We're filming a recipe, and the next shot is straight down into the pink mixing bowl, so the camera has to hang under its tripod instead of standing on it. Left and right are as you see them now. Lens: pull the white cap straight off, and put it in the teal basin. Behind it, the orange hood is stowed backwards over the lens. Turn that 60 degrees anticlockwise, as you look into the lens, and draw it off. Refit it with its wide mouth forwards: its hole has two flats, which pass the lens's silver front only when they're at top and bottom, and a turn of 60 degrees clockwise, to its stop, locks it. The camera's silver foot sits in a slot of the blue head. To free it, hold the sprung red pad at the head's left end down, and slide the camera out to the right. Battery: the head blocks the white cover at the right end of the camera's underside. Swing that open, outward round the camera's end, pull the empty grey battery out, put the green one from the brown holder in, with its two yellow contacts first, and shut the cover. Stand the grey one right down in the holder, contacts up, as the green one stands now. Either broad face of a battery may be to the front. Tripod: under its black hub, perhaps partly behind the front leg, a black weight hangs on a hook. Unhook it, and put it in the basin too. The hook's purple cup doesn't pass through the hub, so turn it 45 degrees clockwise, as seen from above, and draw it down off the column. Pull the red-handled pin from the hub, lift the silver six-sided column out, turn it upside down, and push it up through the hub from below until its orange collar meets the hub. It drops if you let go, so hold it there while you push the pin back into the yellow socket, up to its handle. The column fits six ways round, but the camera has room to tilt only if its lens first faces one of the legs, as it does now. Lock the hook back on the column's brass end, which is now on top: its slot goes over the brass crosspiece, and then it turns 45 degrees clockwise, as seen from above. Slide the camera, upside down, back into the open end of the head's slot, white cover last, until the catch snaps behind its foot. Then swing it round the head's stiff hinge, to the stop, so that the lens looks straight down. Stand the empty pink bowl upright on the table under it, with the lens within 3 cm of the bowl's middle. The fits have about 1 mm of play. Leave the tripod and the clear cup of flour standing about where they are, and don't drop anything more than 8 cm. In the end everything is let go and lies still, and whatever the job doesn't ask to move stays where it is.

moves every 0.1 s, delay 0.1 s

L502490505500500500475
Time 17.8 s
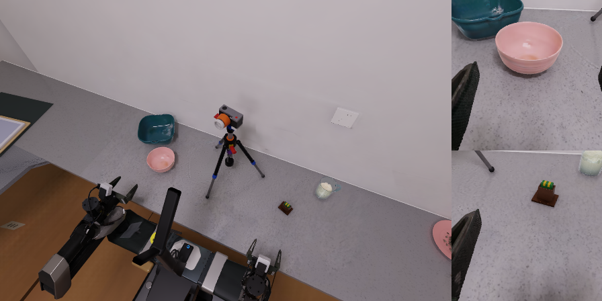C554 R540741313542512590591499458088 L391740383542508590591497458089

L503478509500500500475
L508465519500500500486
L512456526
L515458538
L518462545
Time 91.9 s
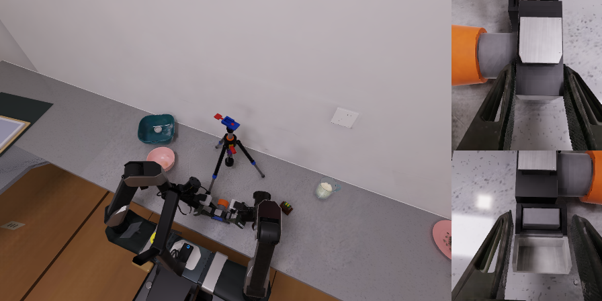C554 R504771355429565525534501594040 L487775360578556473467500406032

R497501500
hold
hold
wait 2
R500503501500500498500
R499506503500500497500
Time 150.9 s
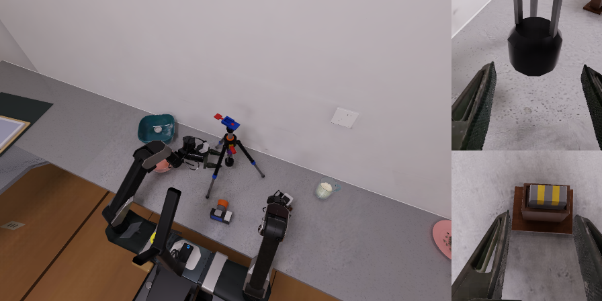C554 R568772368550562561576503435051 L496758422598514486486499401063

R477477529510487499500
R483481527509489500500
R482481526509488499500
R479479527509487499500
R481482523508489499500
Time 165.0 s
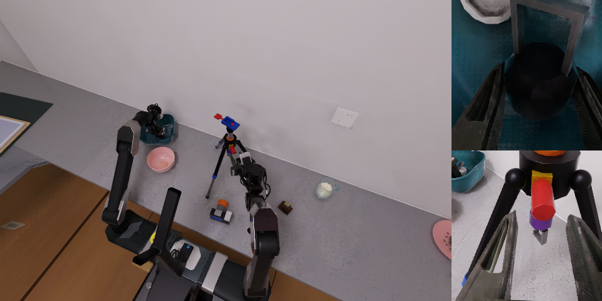C554 R511715401465513593594500535034 L404779481506594533598500482046

L504508499
L504504500
L504503500
L504502500
L504502500
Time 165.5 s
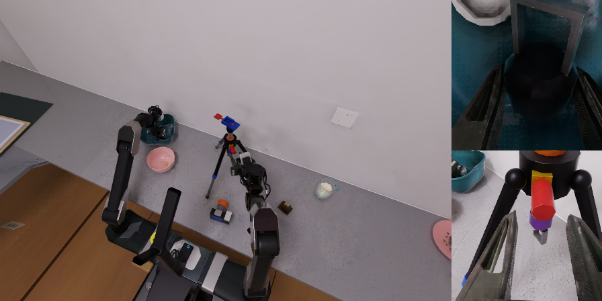C554 R511715401465513593594500535034 L404782480506594533598500482046

L504500500
L504500500
L504500499
L504500500
L503499500
hold
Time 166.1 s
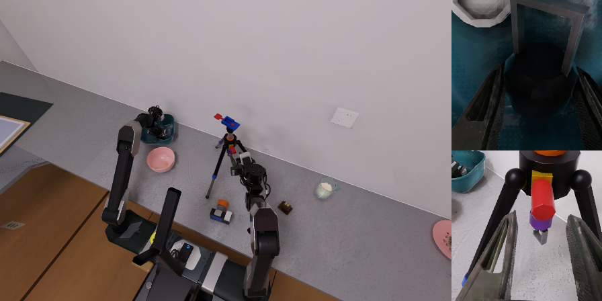C554 R511715401465513593594500535034 L405782481506594533598500482046

hold
hold
hold
L500500500500500500514
L500500500500500500512
L500500500500500500510
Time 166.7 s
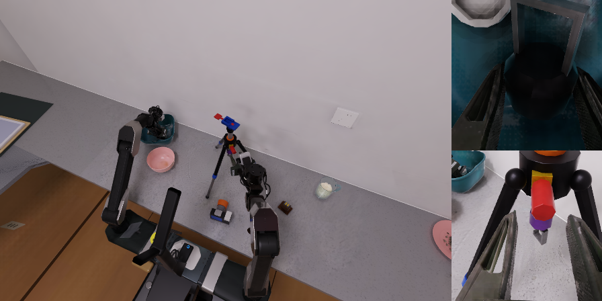C554 R511715401465513593594500535034 L405782481506594533598500482051

hold
hold
hold
L499484500502499500500
L498468501505499499500
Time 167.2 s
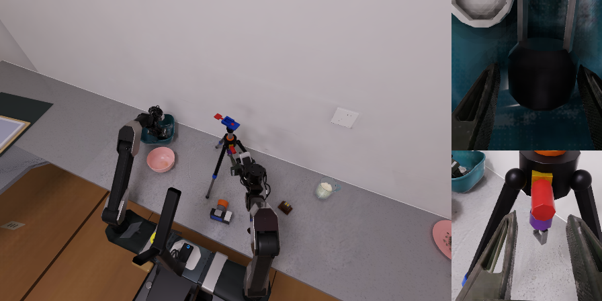C554 R511715401465513593594500535034 L405781481506594534598500482057

L499449502508500498500
L499440502509500498500
L507446501509503497484
L515454501510505495484
L526474499508508494491
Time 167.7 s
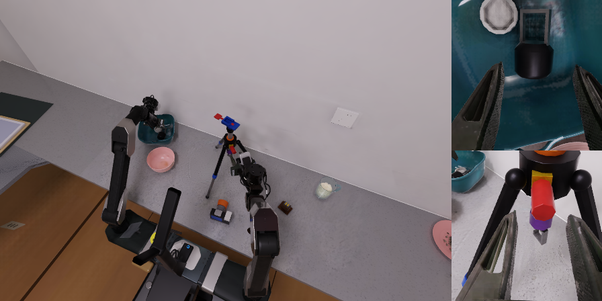C554 R511715401465513593594500535034 L407758482511588546598498480046

L535488499506511493500
L530498498503510495500
L529501497503510495500
L534499496504512494500
L531499494504511495500
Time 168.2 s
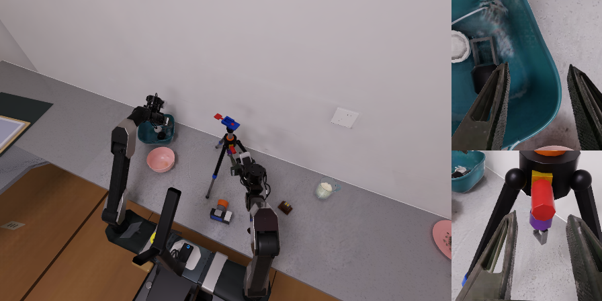C554 R511715401465513593594500535034 L423752481531580551592489461042

L531497492504510494500
L533496490504512494500
L530497491504511495500
L530497490504511494500
L532496487505512494500
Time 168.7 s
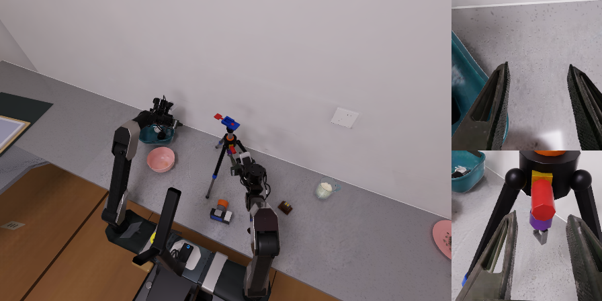C554 R511715401465513593594500535034 L437750477547573550582484445042

L527496488504510495500
L528495485504511495500
L529494484505512494500
L526496484504510495500
L525495482504510495500
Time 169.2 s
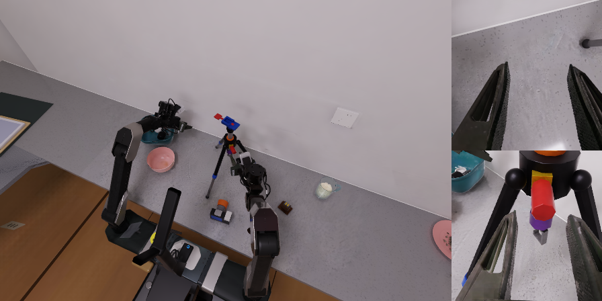C554 R511715401465513593594500535034 L452747471564563544568481429042

L527494480505512494500
L523495482504511495500
L522495480504511495500
L524493477505512494500
L521494478504510495500
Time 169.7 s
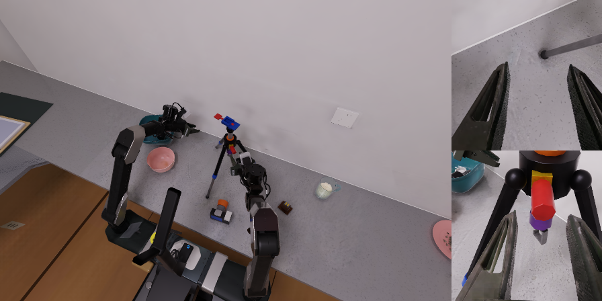C554 R511715401465513593594500535034 L464743462577553536551482416042

L520494477504511495500
L521493474505512494500
L517495477504510495500
L516494474505511495500
L517493471506512494500
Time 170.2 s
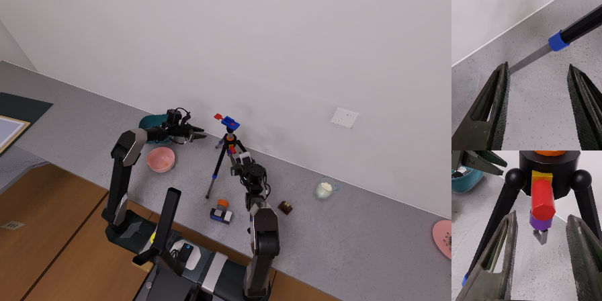C554 R511715401465513593594500535034 L474739449589540522530485406042

L515494474504510495500
L514494473504510495500
L513493470505512494500
L512494472505511495500
L510494472505510495500
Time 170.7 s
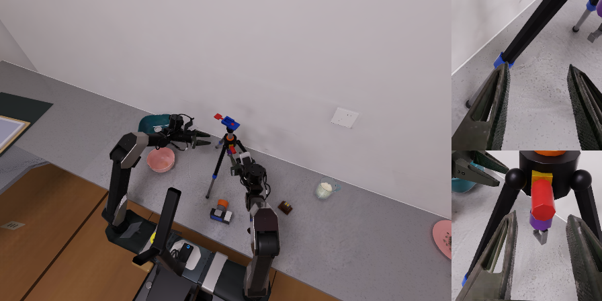C554 R511715401465513593594500535034 L481735435595529507510492401042

L511493468505511493500
L509495472504510495500
L513501479503506495500
L516504485502502493500
L515507487501502494500
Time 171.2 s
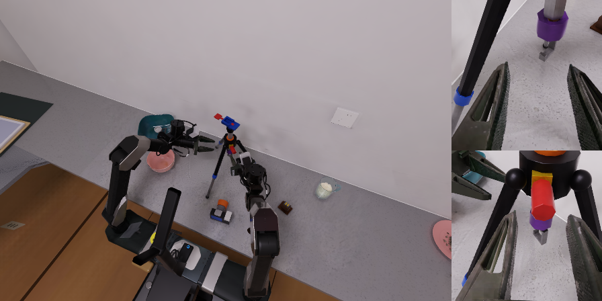C554 R511715401465513593594500535034 L487730424599516497497500400042

L513513492499500497500
L512511497499498497500
L511509497499499497500
L509509498499499498500
L508508499499499499500
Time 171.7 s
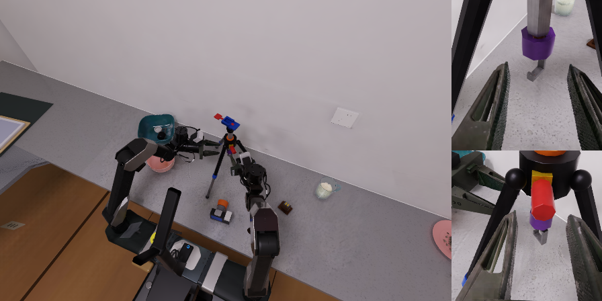C554 R511715401465513593594500535034 L493733422599510498498500400042

L508507499499499498500
L505506499
L505508499499499499500
L506507499
L504507499
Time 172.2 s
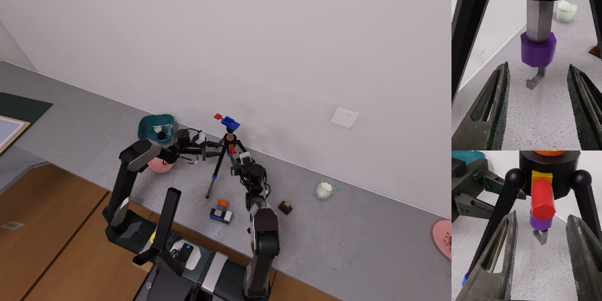C554 R511715401465513593594500535034 L496734421600507500500500400042

L501505500
L500504501
L500503501
L500503501
L500504501
L500503501
L500502501
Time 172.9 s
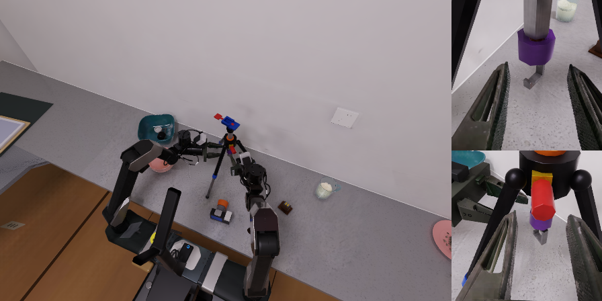C554 R511715401465513593594500535034 L496735421600507499499499400042

hold
hold
L506501501501497496500
L513502502501495492500
L511505497500498495500
L510506497500499497500
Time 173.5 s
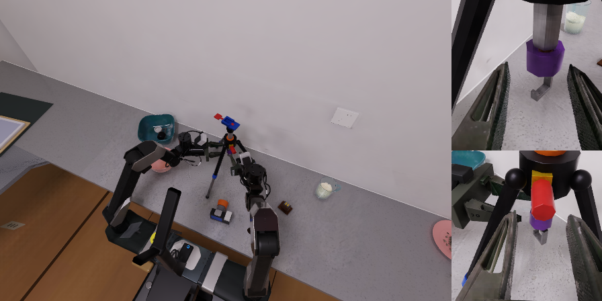C554 R511715401465513593594500535034 L500736422600500504504499400042

L510500499500498495500
L510498498501498495500
L508501498
L507500499
L508498500
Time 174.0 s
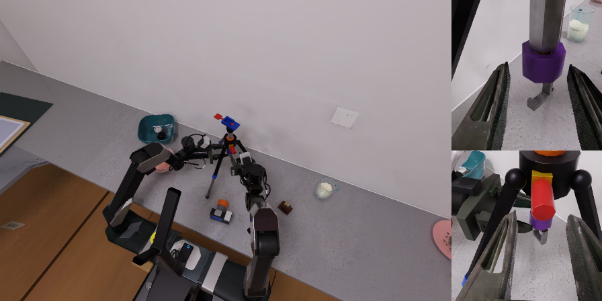C554 R511715401465513593594500535034 L503736422600495507507499400042

L509499499
L507501498
L505501499
L503500499
L502500499
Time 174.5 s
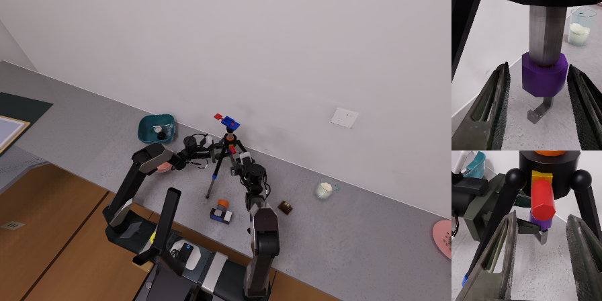C554 R511715401465513593594500535034 L505736422600495507507500400042

L502500498500500500460
L501500499500500500460
L501500500500500500469
L500500500500500500469
L500500500500500500469
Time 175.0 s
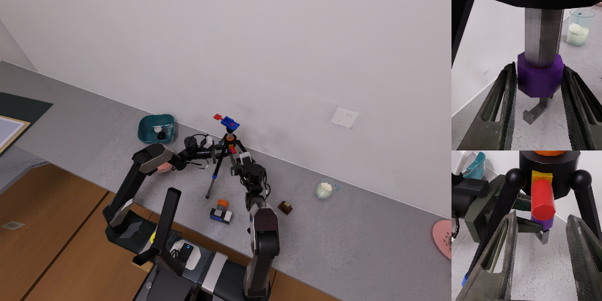C554 R511715401465513593594500535034 L506735421600494507507500400031

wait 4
L500500501500503500490
L499500501500507500490
L499500501500510500490
L499500502499511500490
L500500502500511500490
L500500502500511500490
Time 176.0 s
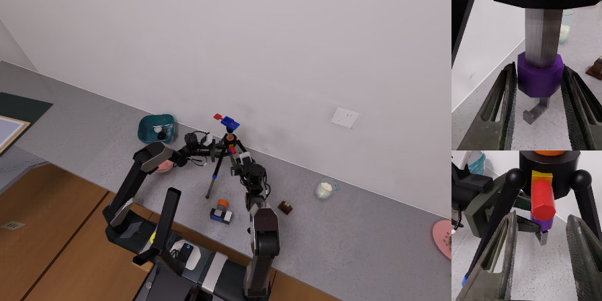C554 R511715401465513593594500535034 L506735421600495492492499400031

L500500502500511500490
L500500502500511500490
L500500502500511499490
L500500502500511499490
L500500502500508500490
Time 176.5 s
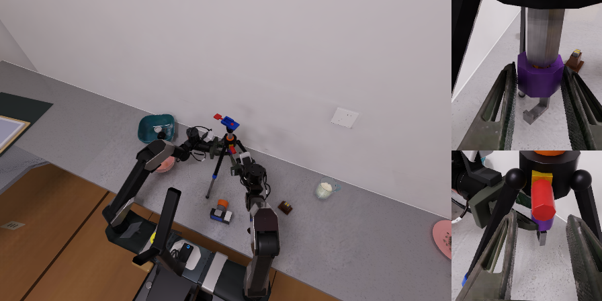C554 R511715401465513593594500535034 L506735421596494472472499404031

L500500502500504500490
hold
hold
L499501501500500500514
L499500501500500500510
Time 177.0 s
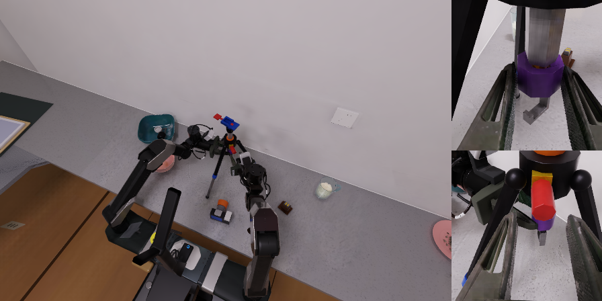C554 R511715401465513593594500535034 L506735421594494467467499406032

L499500501500500500508
hold
hold
hold
L493500502
L488499503
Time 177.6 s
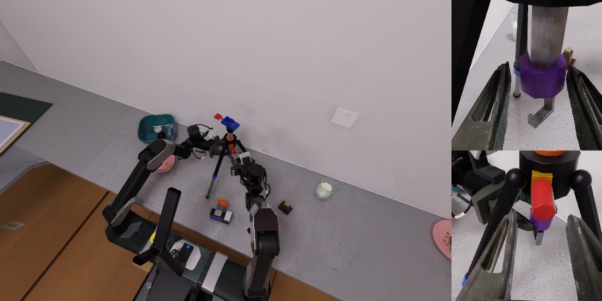C554 R511715401465513593594500535034 L505736421594494467466499406040

L489499503
L490496502501495499500
L491496501502492499500
L492497500501493500500
L496497497500490500500
